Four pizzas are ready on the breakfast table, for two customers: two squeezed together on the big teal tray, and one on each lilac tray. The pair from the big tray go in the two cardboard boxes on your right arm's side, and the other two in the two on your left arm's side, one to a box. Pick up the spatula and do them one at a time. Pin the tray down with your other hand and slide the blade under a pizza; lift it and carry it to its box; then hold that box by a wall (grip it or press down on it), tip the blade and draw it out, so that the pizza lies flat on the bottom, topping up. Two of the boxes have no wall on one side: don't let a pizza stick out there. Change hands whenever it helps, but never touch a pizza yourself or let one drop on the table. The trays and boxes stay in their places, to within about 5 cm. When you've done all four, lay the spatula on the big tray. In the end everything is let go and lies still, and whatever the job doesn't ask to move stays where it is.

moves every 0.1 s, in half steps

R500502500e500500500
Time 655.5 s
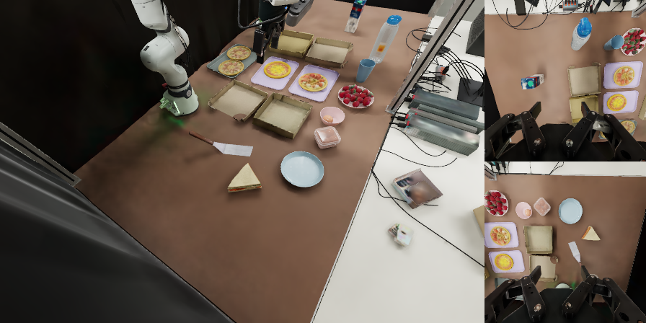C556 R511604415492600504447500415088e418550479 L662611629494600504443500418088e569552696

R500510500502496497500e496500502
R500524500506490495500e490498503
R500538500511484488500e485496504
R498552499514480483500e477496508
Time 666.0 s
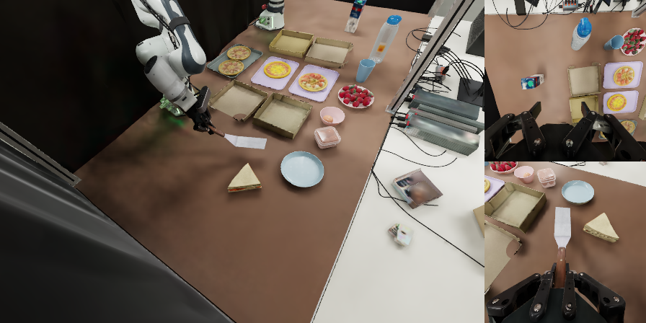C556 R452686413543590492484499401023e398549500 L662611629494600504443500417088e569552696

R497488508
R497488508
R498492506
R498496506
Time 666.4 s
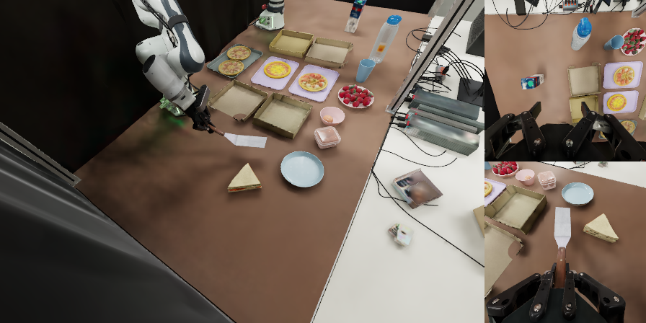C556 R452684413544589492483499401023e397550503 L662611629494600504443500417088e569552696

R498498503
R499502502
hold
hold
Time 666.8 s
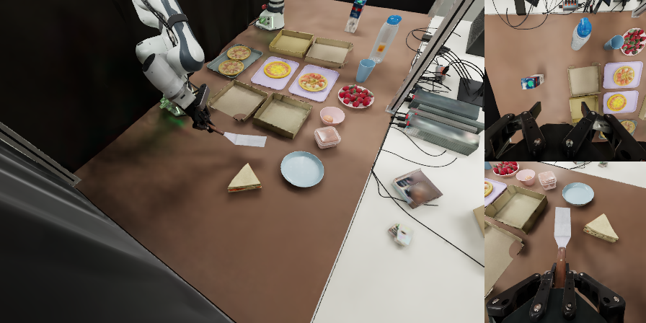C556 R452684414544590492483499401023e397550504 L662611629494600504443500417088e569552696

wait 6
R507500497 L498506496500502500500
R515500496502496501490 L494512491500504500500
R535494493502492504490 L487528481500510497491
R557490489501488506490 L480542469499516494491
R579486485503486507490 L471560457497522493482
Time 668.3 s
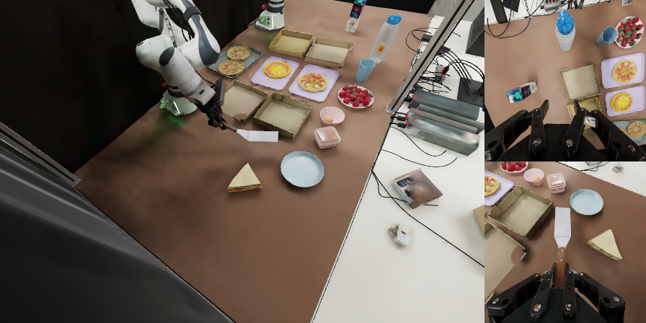C556 R469679413538592496496498400023e402549500 L656627617497600502432500427059e567552695

R608492496504480508490 L452564468499530487491
R609492502504480508490 L452564471499530487482
R609490509504480508490 L452564471497530488491
R608490518503480510490 L453564469497530488483
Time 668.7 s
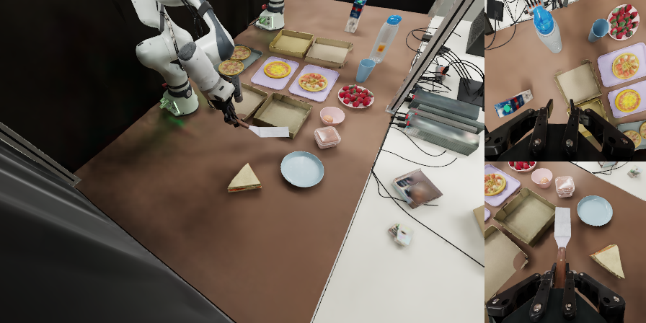C556 R481677413534594500505498400023e406549495 L650637610501600501423502436040e566552694

R607488522501480508490 L452564471497528488492
R604488530501480508490 L452562471497528488483
R602488536503480507490 L452562471497530488491
R597488542503480507490 L452562471497530488484
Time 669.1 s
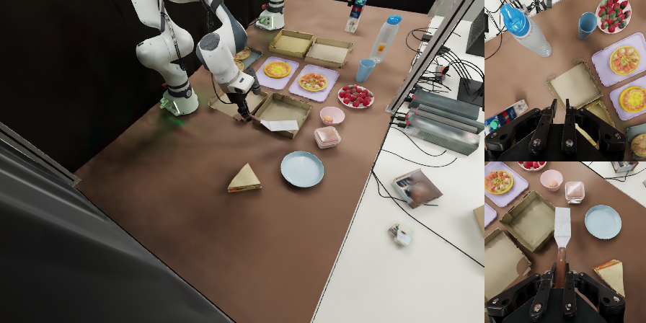C556 R496673419528596503517498401023e410549493 L643649602505600498415504447023e564552693

R597488547503480507490 L452562471497530488492
R592486553501480508490 L452564471495530489487
R591486558501478508490 L452566468495530489494
R587486564503478507490 L454568467495528489489
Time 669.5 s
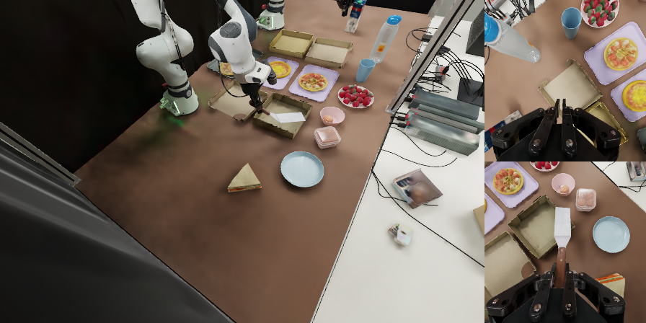C556 R507670427523597504527498404023e412549492 L635659597509599494409506459009e563552692

R583486569503478507490 L456572466497528490495
R578486573503480507490 L455574463496530492493
R573486577501480508490 L456576461496530492500
R567486582500480507490 L456576461496530492500
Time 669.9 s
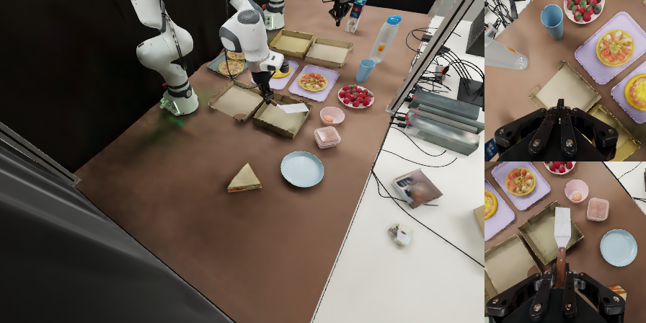C556 R516667438518598505537498407023e414549492 L628670591511599490405508471002e564553689

R563486587500480507490 L456576461496528492500
R557486589501478506490 L453576462493530493500
R550486592501478506490 L452574461493530493500
R543484595500478507490 L448572463493530493498
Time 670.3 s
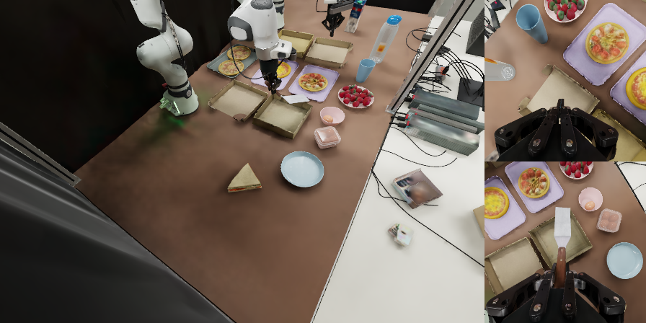C556 R522665451513599505547498412023e414549494 L620682586512598486402510483002e567555684

R538484596500480507490 L443570462495530494498
R531482598500480507490 L439562459495530494498
R527482600500480507490 L434558458492530494498
R522490597498480506490 L431550456492530494498
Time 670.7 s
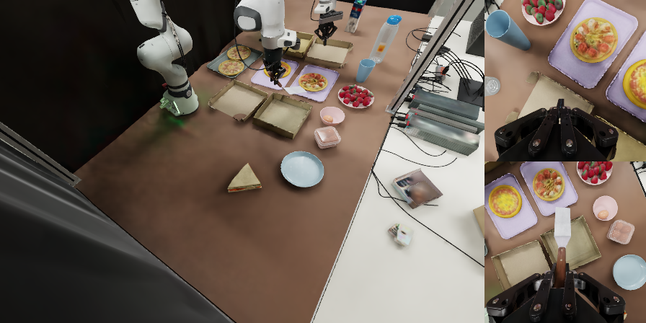C556 R525663465508600504555499417023e415549496 L611691580512597481401512496002e569557679

R519498594498482506490 L425544457492528494498
R521520581498484503490 L423538457492528494498
R521536567500488503490 L423532460492526497498
R519536546502492501490 L442524471494518498498
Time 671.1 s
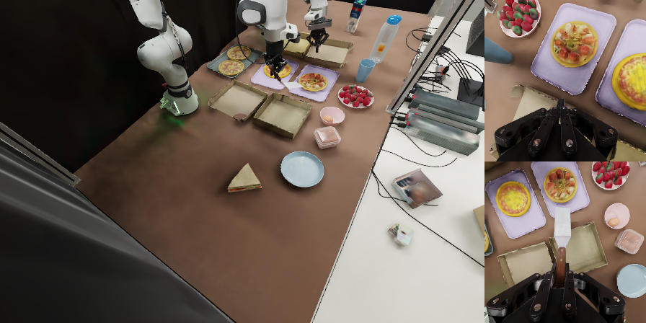C556 R526665476505600501561498421023e415550497 L599697573511596476401514510002e570560674

R522542531503496500490 L455526477494516498498
R525544520504496498490 L467528481495514497498
R524542517505498496490 L470530484495512497498
R523538519505498496490 L475528487496508499498
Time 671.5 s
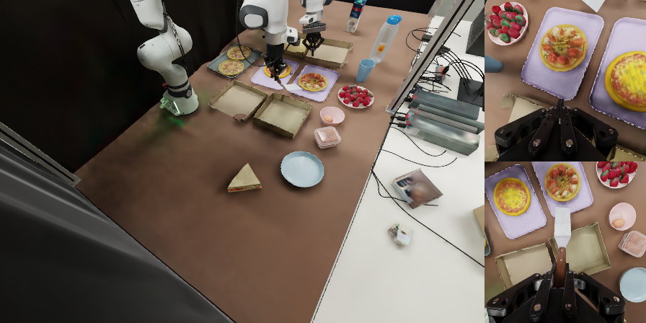C556 R527669478504600501562499421023e418550495 L594701571510596473402514517002e570561671

R520528517505498496490 L483526490496506499498
R518520516 L490522493497506498498
R518516516 L495520494497504498498
R517514514 L496520495497504498498
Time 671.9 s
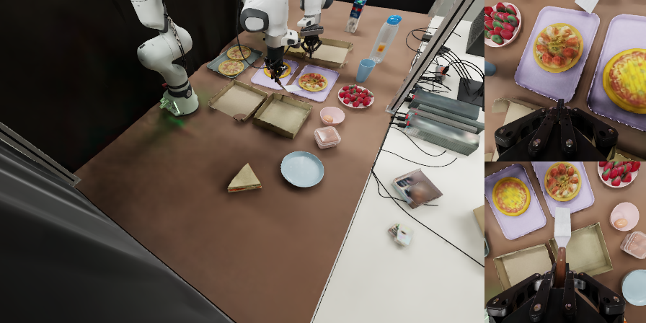C556 R527671478504600502562499422023e419550493 L592704570509596472403515520002e571563668

R517514514 L496520492
R517512514 L497514493
R517512514 L497514493
R517512514 L500510493497502498498
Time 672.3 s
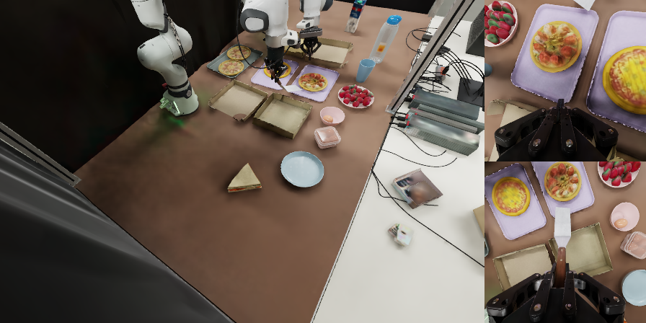C556 R527672478504600502562499422023e419550493 L591707570508595472403515521002e571564667

R517512514 L500508493
R513510512 L502504494
R510508510 L502502494
R507502505 L502502494
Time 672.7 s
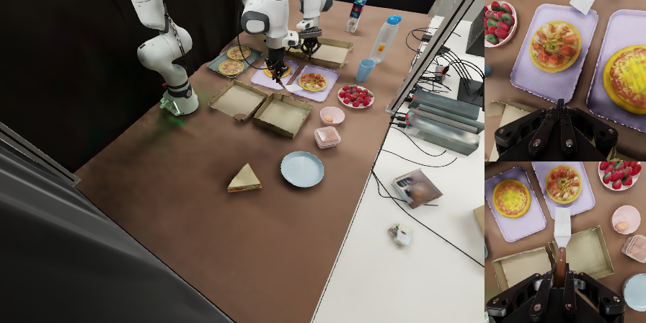C556 R529673480505600503563499422023e421550492 L591707570508595471403515521002e571565666

R504498501 L502500494
R503496500 L501500496
R501494498 L501502496
R501494498
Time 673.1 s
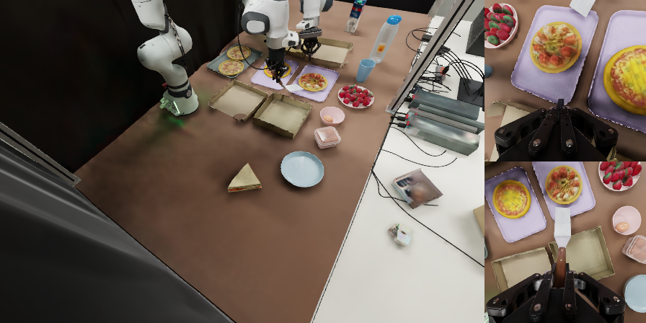C556 R529674480505600503563499422023e421550491 L591707570509595470404516521002e571565666

R501494498
R500496497
hold
R497498498
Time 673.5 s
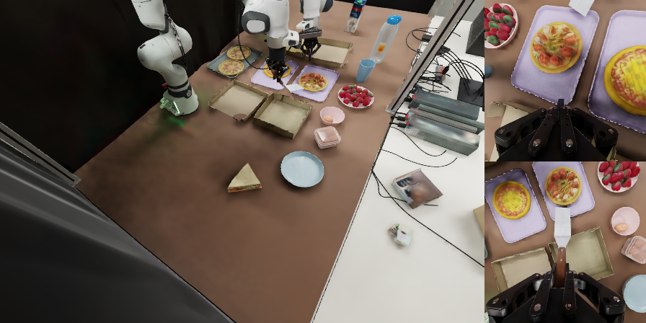C556 R530673480506600503563499422023e421550491 L591708569509595470404516521002e571565665

R497500498
R497500498
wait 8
L498504499
R500502500 L500508497
R502506501 L501522491
R503510502 L502532484
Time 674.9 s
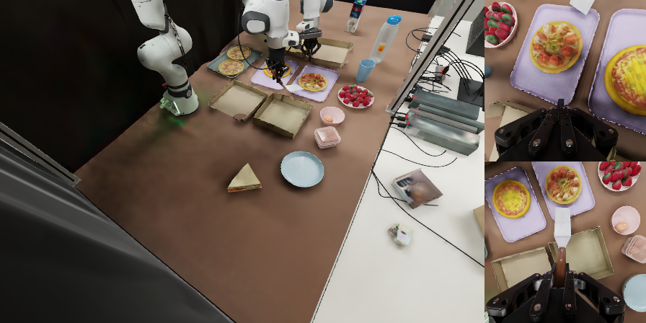C556 R529673480505600503563499422023e421550491 L591709569509595470404516521002e571566664

R505516503 L501542481
R507522505 L501546478
R509528504 L500542483
R513532506502500501490 L500534486
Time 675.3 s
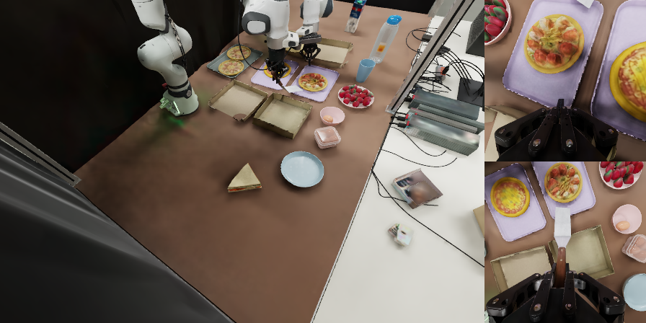C556 R529675480504600502563499422023e422550490 L591715567509595471404516521002e572569660

R515534506 L501524491
R519534508 L502516494
R523532512 L502512494
R525532513 L501510496
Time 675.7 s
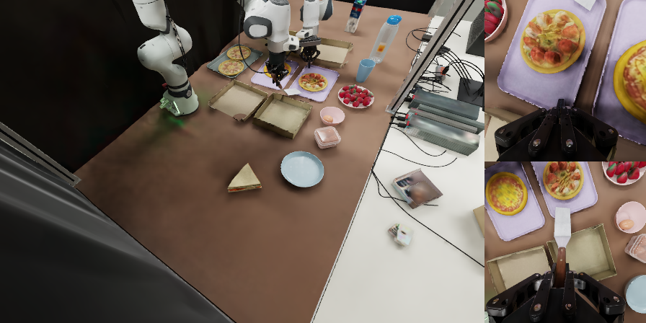C556 R529678479503600501563499422023e424551488 L592718567509595471404516521002e572572657

R529532518 L500510497
R532532520 L500512497
R537530527 L498512499
R540530531 L498512499
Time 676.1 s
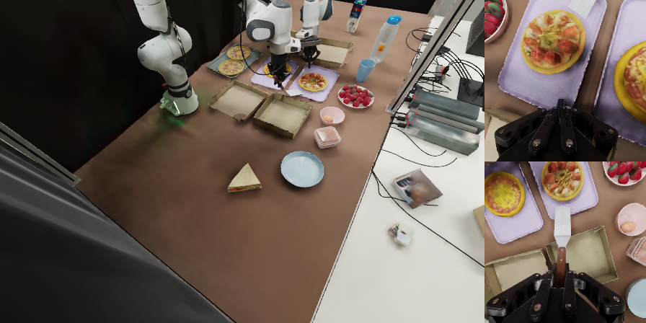C556 R532681481503600501563499422023e428552484 L592718566509595470404516521002e572572657

R540534533505500496490 L498512499
R542536535507500493490 L498512499
R542540535511500491490 L498512499
R540542533514500488490 L500512500
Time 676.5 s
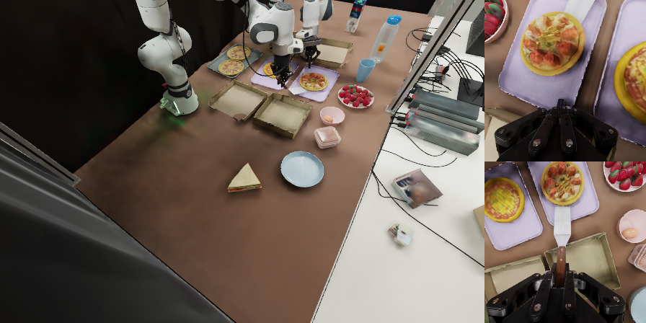C556 R537685485506600503563498422023e433554480 L592718566509595470404516521002e572572657

R543540533514500488490 L499512502
R543534536511500488490 L499512502
R535526530509500491490 L499512502
R535518530506500495490 L499512502
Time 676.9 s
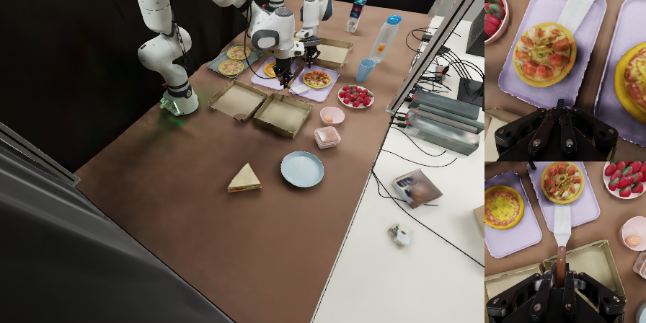C556 R541689488510599506563499422023e437556477 L592718566509595470404516521002e572572657

R532512528505502496490 L499512502
R533510526505502496490 L499512502
R531510525505502496490 L499512502
R525510520505500496490 L499512502
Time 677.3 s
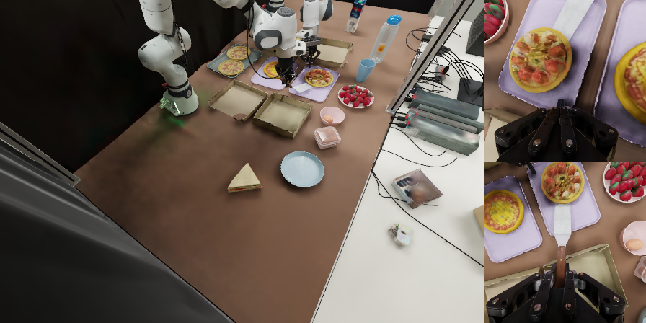C556 R543689490510599507563499422023e439557476 L592718566509595470404516521002e572572657

R525508520 L499512502
R525508520 L498512503
R525508520 L498512503
R522508518 L498512503
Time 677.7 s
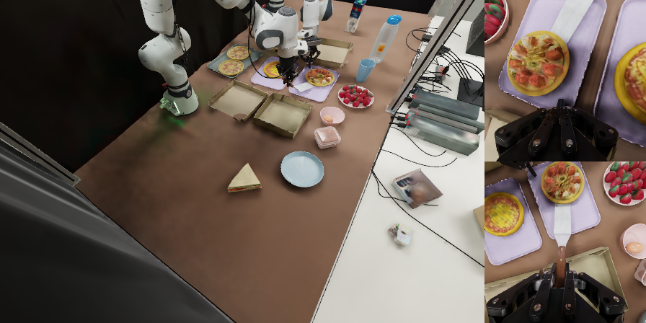C556 R545689492511599507563499422023e440558476 L592718566509595470404516521002e572572657

R518508516 L498512503
R515508510 L498512503
R512506511 L498512503
R510506510 L498512503
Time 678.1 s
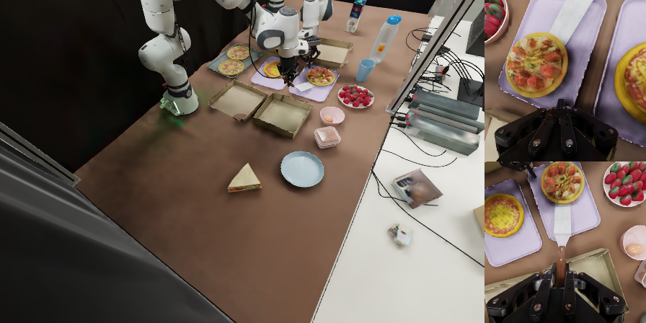C556 R546690493511599507563499422023e441559476 L592718566509595470404516521002e572572657

R510506510 L498512503
R509506509 L498512503
R507506507 L498512503
R505504506 L498512503
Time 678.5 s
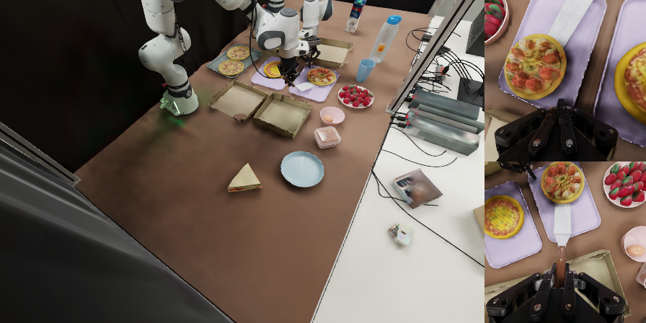C556 R547690493511599508563500422023e442559475 L592718566509595470404516521002e572572657

R502502504 L498512503
L498512503
L498512503
L498512503
L498512503
L498512503
L498512503
L498512503
L498512503
L498512503
R503498502 L498512503
R507498505 L498512503
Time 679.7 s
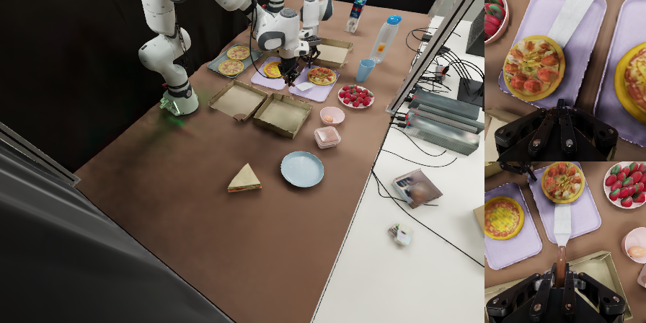C556 R548691494512599509563500422023e443560475 L592718566509595470404516521002e572572657

R521502515501500498490 L498512503
R534504524502500497490 L498512503
R551510539503500495490 L498512503
R564516545506500495490 L498512503
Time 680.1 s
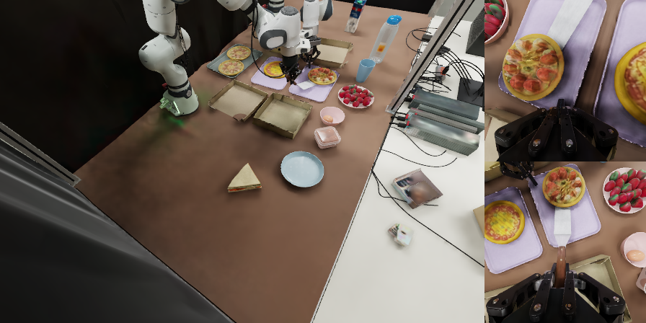C556 R551690498513599509563498422023e445561474 L592718566509595470404516521002e572572657

R570522547507500493490 L498512503
R571524546509500494490 L498512503
R570528543510500493490 L498512503
R570528540509502491490 L498512503
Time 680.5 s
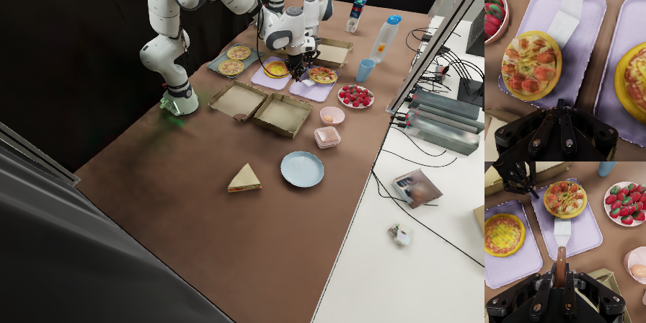C556 R560692505517598513563499422023e451565474 L592718566509595470404516521002e572572657

R567528538509502491490 L498512503
R562526534507502493490 L498512503
R549522525505500493490 L498504503
R538518515503500495490 L498498503
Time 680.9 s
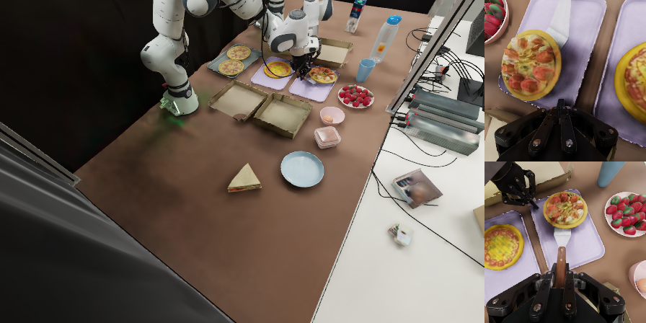C556 R567695511521596517563500422023e457570473 L592718566509595470404516521002e572572657

R522512503505500493490 L498476503
R512510494506500492490 L497454505
R500508486508500489490 L496426509
R490508480510500485490 L497398515
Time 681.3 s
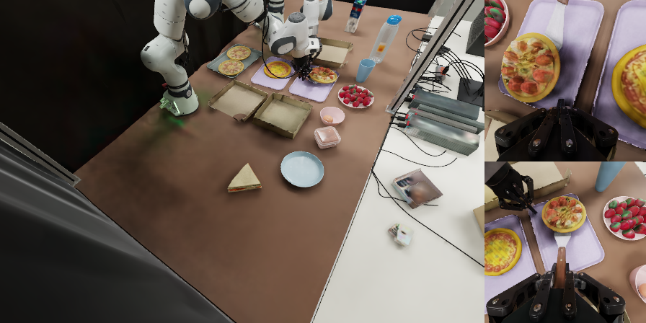C556 R569696511525595519562499422023e458571472 L591716565509595469403516521002e572571658

R479506478514498483490 L499376526
R475504480517498480490 L498364538
R474496481518498481490 L493364551
R477488484517498483490 L487372562506504499498
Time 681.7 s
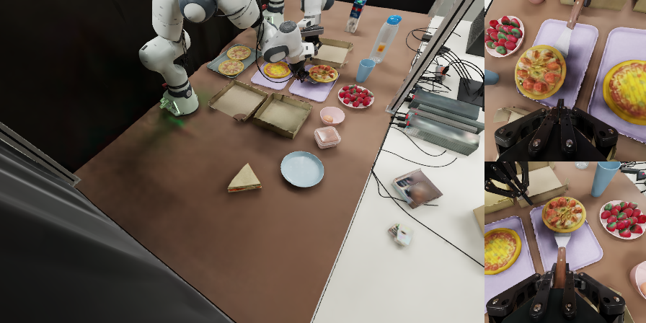C556 R566696508533591525562499422023e455571466 L591700564508594468403515520002e571564667

R483488490512498487490 L489406561506504499498
R485472490510500490490 L491420560507504497498
R484456491510500490490 L492432556507502497498
R486448492509500491490 L494446547506502499498
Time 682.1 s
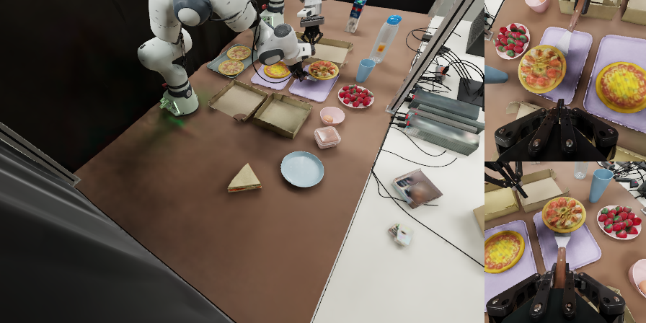C556 R565694507537588529562500422023e452570461 L590691567508595469403515520002e567558675

R484448488506498492490 L495456541
R483458486502500494490 L497468539
R480466486 L498474538504504498498
R479472488 L496478537504504498498
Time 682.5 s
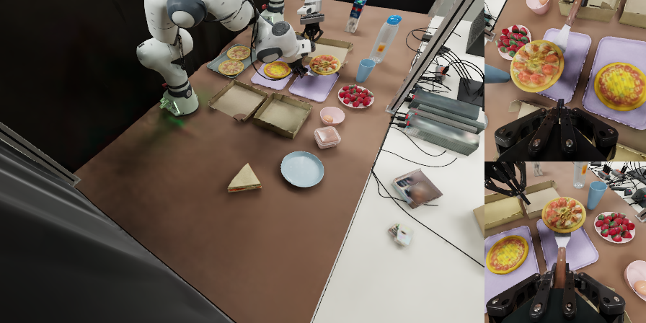C556 R565687506540585533562502422023e448569457 L589688568508595469403515520002e566557678

R481478489 L497476535
R481478489 L498476533
R480478486 L498476533
R480476486496498499490 L498476533
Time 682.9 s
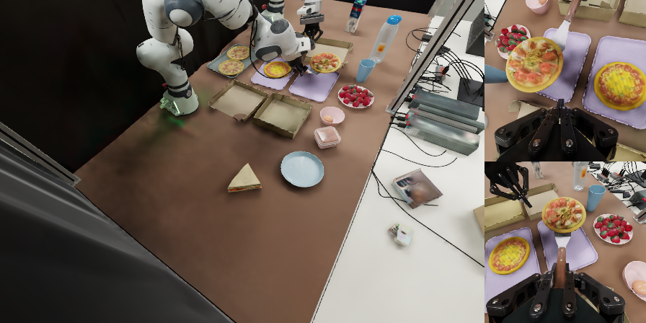C556 R564685507541585533562501421023e447568457 L589689568508595469403515520002e566557678

R482478484 L498476533
R482484484 L499474529
R480490486 L502474521
R482494487 L503478510
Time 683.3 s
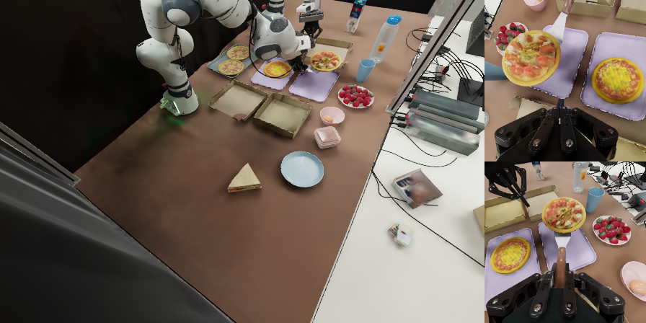C556 R564683506541585534562501422023e445567457 L589687572508595470404515522002e564555681

R483496490 L502486501
R484496488 L501496496
R485494490 L500504493
R485494490 L500508493
